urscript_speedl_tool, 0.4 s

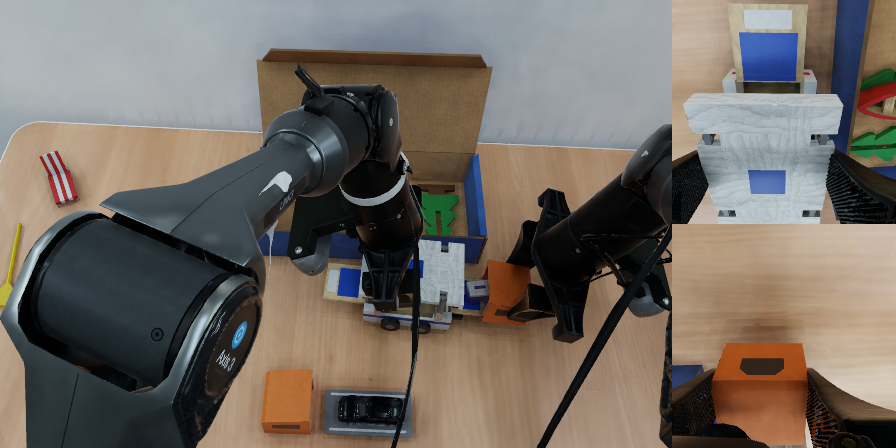R 199 600 318, -32 95 3, -10 0 -100, 53. L 70 575 333, 27 96 -2, 10 0 100, 74. Camera 655, 0 83 56, 100 0 0

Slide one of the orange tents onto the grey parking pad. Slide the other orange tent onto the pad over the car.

speedl(in_tool([0.002, 0.000, 0.001, 0.00, 0.00, 0.00]), a=5) # right
rq_move(224) # right
speedl(in_tool([0.025, -0.002, -0.006, -0.01, 0.00, -0.04]), a=5) # left
rq_move(172) # left
